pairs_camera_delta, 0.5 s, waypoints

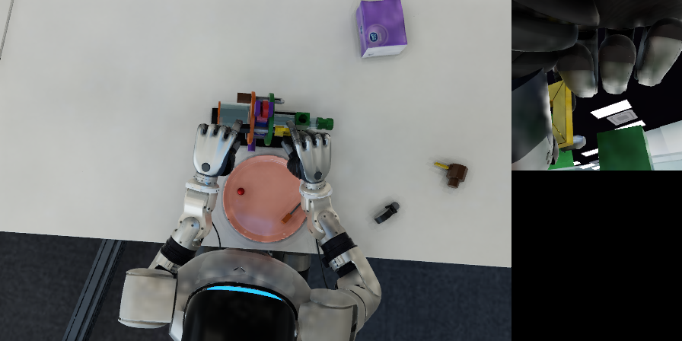R 65 -79 798, -47 -72 50, -11 61 78, 31, tips -13 -76 125, -13 -119 124, -1 -82 78, 13 -84 74, 29 -88 66. L -32 -81 786, 67 -49 57, 1 -75 -66, 18, tips 22 76 131, 19 106 131, 20 80 83, 32 82 74, 44 86 63. Camera 899, 0 -12 -99

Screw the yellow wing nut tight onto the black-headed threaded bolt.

R: position x=-4 y=+2 z=-1 rotation rx=+0.3 ry=-0.3 rz=-0.9 grip=-5 thumb thumb_x=+1 thumb_y=-1 thumb_z=+0 index index_x=+0 index_y=+2 index_z=+0 ring ring_x=+0 ring_y=+0 ring_z=+0 | L: position x=-1 y=+0 z=+0 rotation rx=+0.0 ry=-0.1 rz=-0.1 grip=-18 thumb thumb_x=+0 thumb_y=-1 thumb_z=+0 index index_x=+0 index_y=+0 index_z=+0 middle middle_x=+0 middle_y=+0 middle_z=+0
